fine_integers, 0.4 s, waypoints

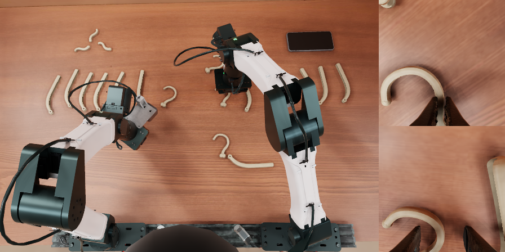R 430 -90 13, 0 0 -100, 6 -100 0, 38. L 293 191 15, 20 -14 -97, -60 -80 -1, 7. Camera 13 11 930, 31 3 -95, 0 -100 -3
43022,-9020,1323,31401,960,-67,3835,29329,19083,1474,28879,-9731,3643,714

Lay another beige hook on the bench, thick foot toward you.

43215,-8910,1684,31398,935,21,0,29479,19082,1706,28842,-9752,3628,3938
